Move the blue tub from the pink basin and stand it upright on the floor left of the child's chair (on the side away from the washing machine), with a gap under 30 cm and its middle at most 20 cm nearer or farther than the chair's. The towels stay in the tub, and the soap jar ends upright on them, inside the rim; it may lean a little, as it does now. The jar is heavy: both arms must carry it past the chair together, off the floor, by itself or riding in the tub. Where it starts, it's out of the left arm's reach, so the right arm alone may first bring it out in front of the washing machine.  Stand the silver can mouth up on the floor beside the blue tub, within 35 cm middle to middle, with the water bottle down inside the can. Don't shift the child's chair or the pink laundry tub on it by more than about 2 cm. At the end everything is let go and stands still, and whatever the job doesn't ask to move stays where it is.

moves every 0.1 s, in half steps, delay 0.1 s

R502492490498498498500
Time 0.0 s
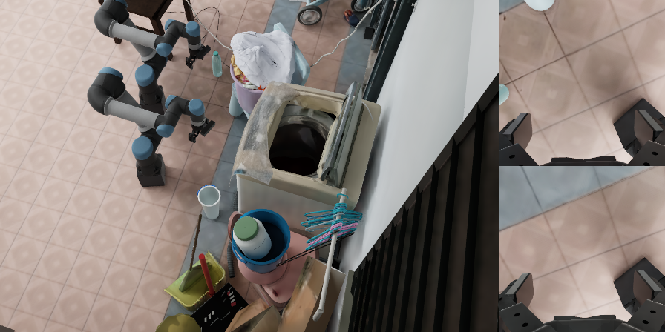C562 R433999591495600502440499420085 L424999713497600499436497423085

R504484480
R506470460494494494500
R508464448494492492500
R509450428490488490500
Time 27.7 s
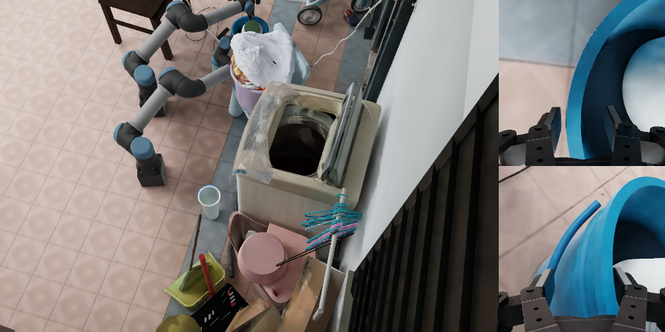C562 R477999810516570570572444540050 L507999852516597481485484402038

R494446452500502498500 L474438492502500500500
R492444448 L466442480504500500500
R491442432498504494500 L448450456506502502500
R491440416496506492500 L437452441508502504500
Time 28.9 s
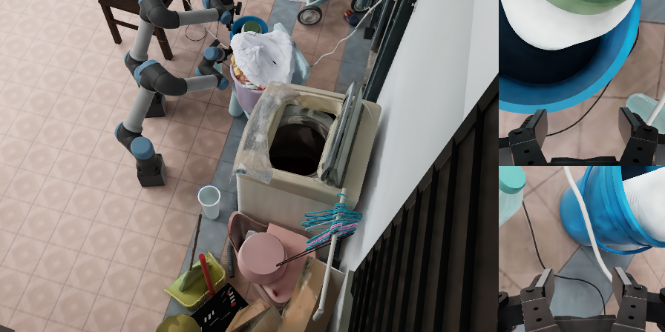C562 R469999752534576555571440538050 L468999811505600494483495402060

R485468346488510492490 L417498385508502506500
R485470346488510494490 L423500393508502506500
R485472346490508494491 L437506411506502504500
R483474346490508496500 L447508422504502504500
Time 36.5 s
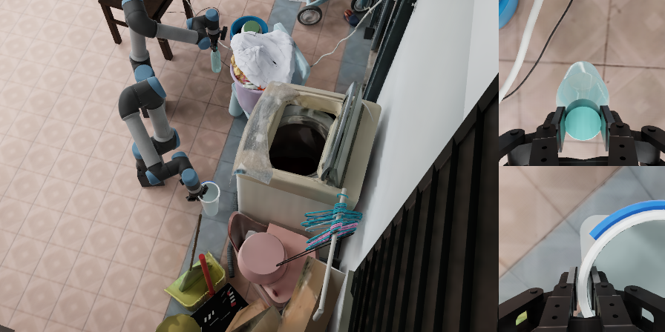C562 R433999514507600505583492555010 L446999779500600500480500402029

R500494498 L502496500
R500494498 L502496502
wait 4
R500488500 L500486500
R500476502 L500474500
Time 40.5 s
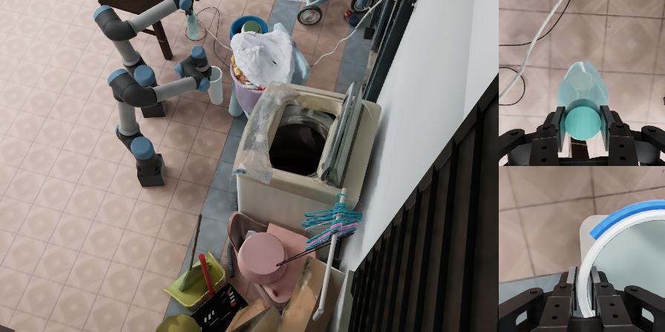C562 R439999706510599506537491593010 L413999796500600500480500402029

R507508658500486504490
R507508656500486504490
R509510656500486504490
R509512654500486504490
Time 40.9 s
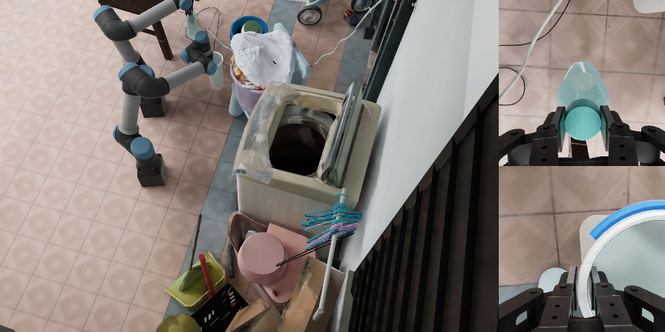C562 R442999734508599507528491595010 L413999796500600500480500402029

R509516642500486506490
R509522630500488506490
R507530604500490504490
R505538588500492504490
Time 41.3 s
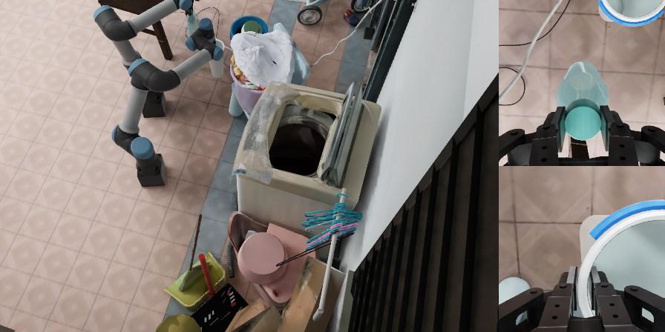C562 R444999758504600508522491597010 L413999796500600500480500402029

R501554558500494504490
R500566542
R496574520
R496572514500498500490
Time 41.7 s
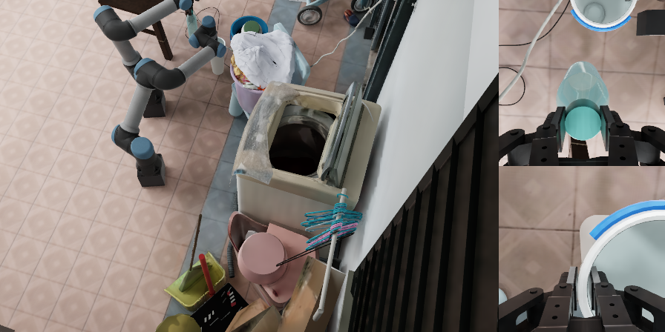C562 R445999765503600508519491598010 L413999796500600500480500402029

R496558506
R496546504
R494526500500498500514
R494518500500498500510
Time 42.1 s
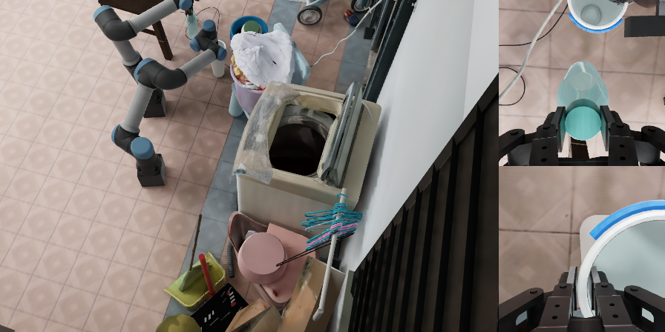C562 R445999767503600509519491598010 L413999796500600500480500402029

R494510500500500502510
R496508500
R496508500
R498508500
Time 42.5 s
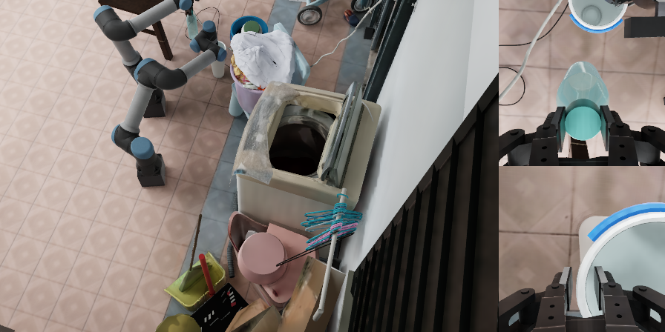C562 R445999767503600509519490598020 L413999796500600500480500402029

R498506500
R498506500
R498504500
hold
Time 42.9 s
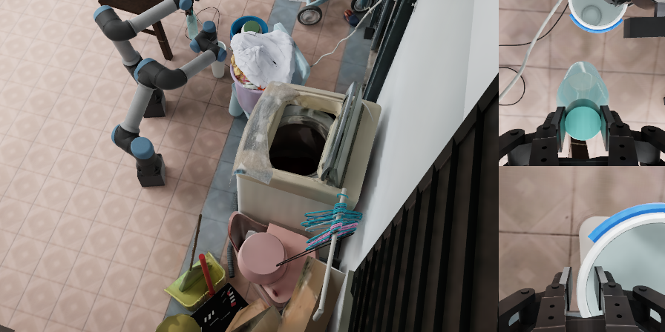C562 R445999767502600509519491598020 L413999796500600500480500402029

hold
R498502500498500500516
R498500500498500500516
R500500500500500500515
R500498500
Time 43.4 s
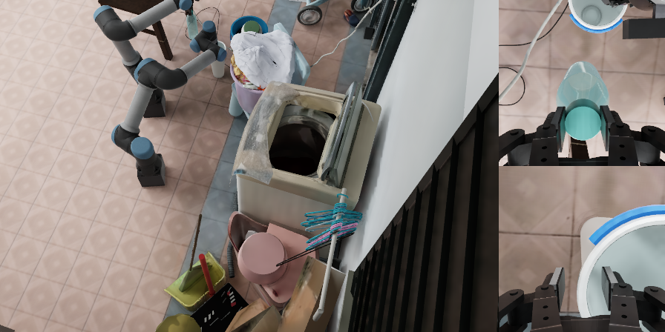C562 R444999767502600508519492598036 L413999796500600500480500402029

R500484498
R502470498
R500450494 L514498504
R500438490 L526498506
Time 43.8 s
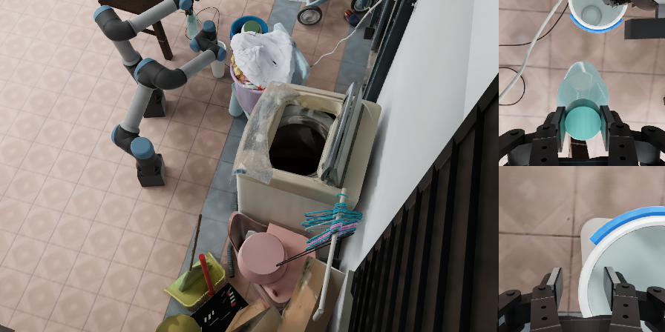C562 R444999766502600508519492598036 L413999796500600500480500402029

R498432476 L552496504502500502490
R496438464 L566498497
R491448438500502498500 L590498477
R485454420498504498500 L600500463
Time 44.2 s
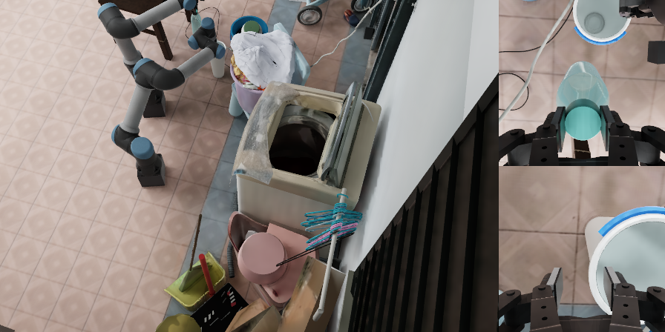C562 R442999761502600508519491598036 L424999796499600501480501402029

R481460392498506498500 L604500445
R479464380500506498500 L597500441
R477468364502508498500 L579502441
R475470358502508498500 L568502447498500498490
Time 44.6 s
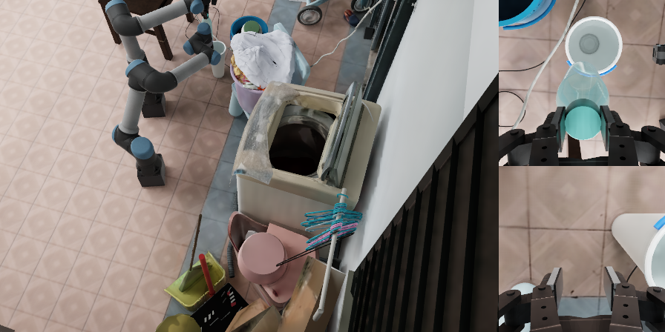C562 R438999740503600507522492597036 L440999786499600501480501402029

R475474358500508500500 L546502464
R477478364500508500500 L534502474
R481482382502508500500 L518500488
R483484394502506498500 L512500494
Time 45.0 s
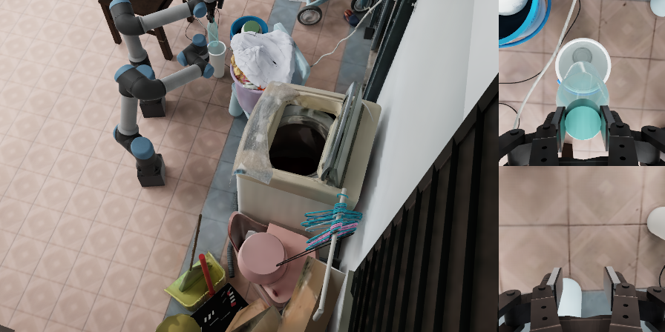C562 R433999716503600507528493596036 L446999780500600500480500402029

R487488416502504500500 L506500498
R489490428502504500500 L504500498
R494492452 L504500498
R494494464
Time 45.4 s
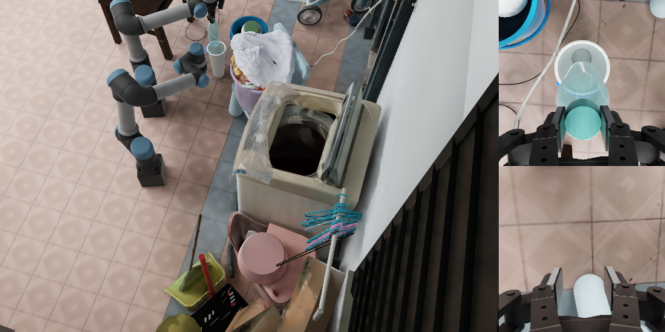C562 R431999703503600508530492595036 L447999780500600500480500402029

R498496482
R500498490
R502496498
hold
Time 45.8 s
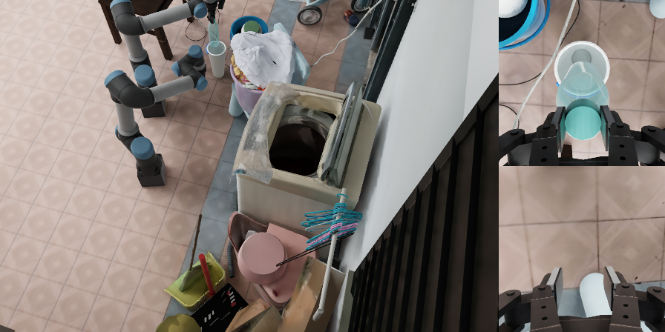C562 R431999701503600508530491595036 L447999780500600500480500402029

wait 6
L506508500
L512516498
L512534496
L508548496
L502570498
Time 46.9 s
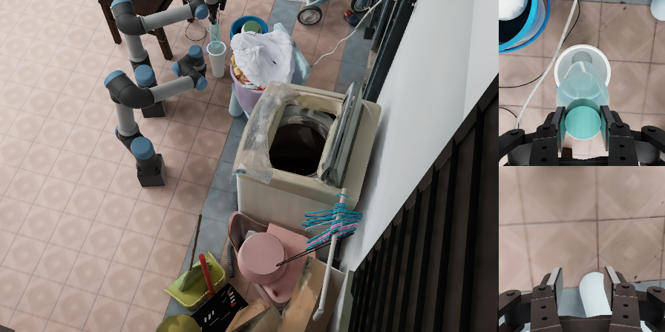C562 R431999701503600508530491595036 L449999779500600500480500402029

L500582500
L498600500
L498610500
L498618500
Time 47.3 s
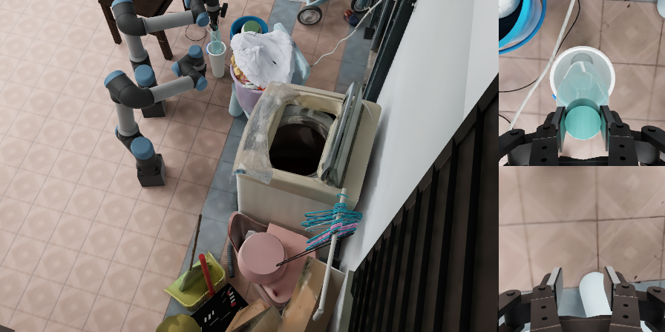C562 R431999701503600508530491595036 L449999780500600500480500402029

L498620500
L498620500
L496620500
L496618500
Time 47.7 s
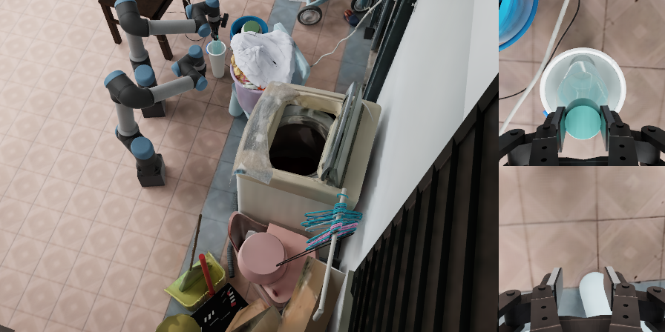C562 R431999701503600508530491595036 L449999780500600500480500402029

L496616500
L496604500
L496594500
L496574500
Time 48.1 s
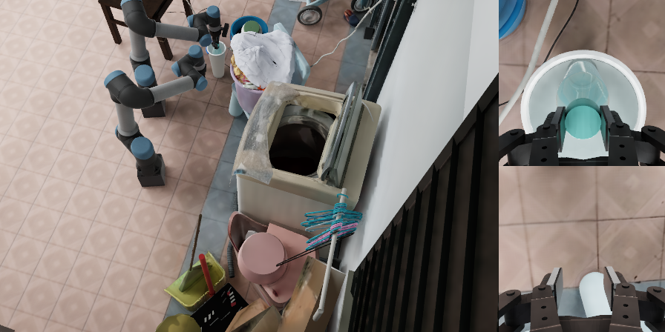C562 R431999701503600508530491595036 L449999780500600500480500402029

L496564500
L496546498
L496536498
L496518500500500502514
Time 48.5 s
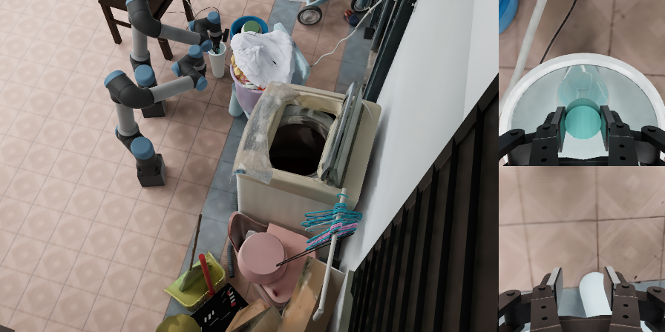C562 R431999701503600508530491595036 L449999779500600500480500402029

L496510500
L496502500500500500508
hold
L496500500500500500494
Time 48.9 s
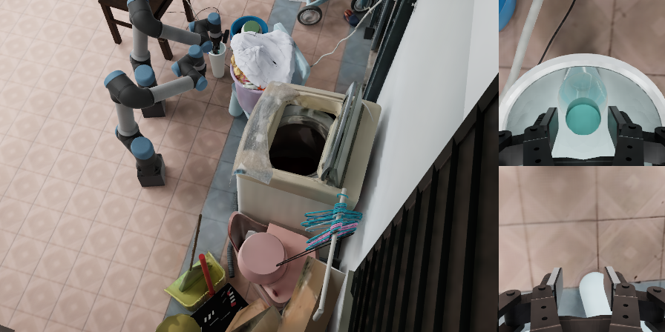C562 R431999701503600508530491595036 L449999779500600500480500402037

hold
L498488500
L500476500
L500454500
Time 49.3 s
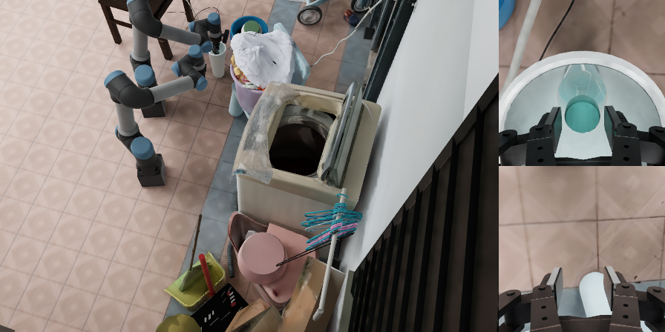C562 R431999701503600508530491595036 L449999779499600500480500402037

L500442500
L502420500
L502410500
L502402502
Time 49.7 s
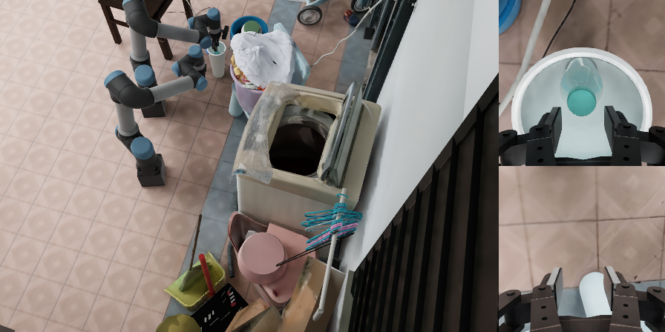C562 R431999701503600508530491595036 L449999779499600500480500402037

L502406502
L502418500
L502430500
L500450500
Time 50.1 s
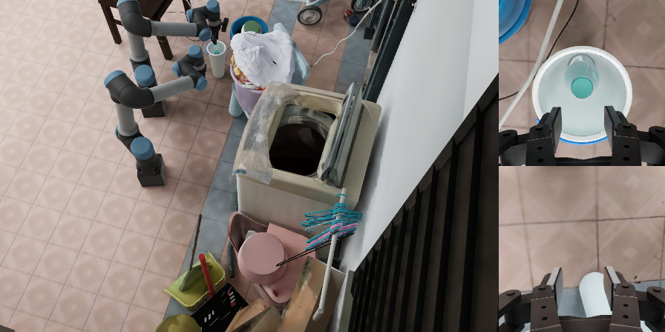C562 R431999701503600508530491595036 L449999779499600500480500402037

L502462500
L500480500
L502488502
L500496500
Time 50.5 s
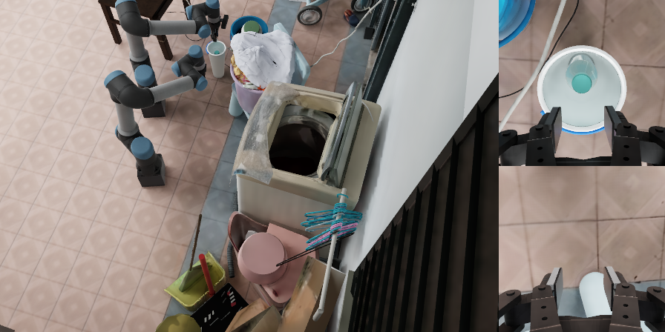C562 R431999701503600508530491595036 L449999779499600500480500402037

hold
hold
hold
hold
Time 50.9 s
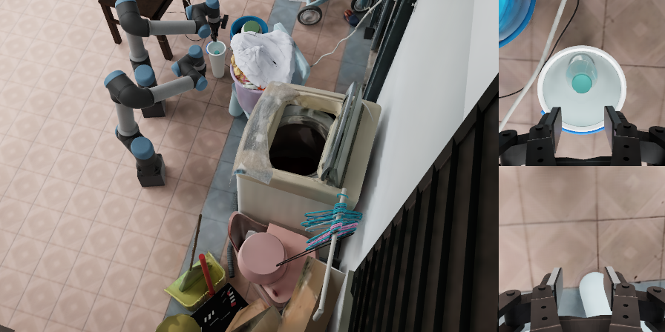C562 R431999701503600508530491595036 L449999779499600500480500402037

hold
hold
hold
hold
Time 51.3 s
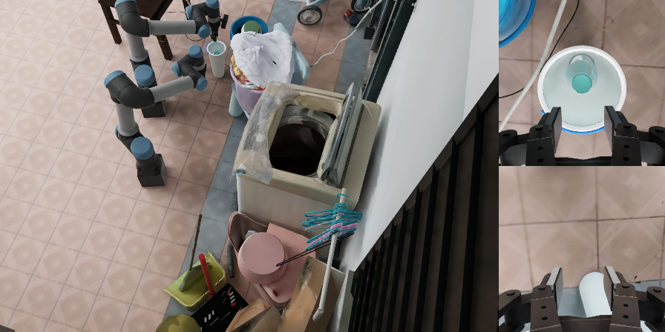C562 R431999701503600508530491595036 L449999779500600500480500402037

hold
hold
hold
hold
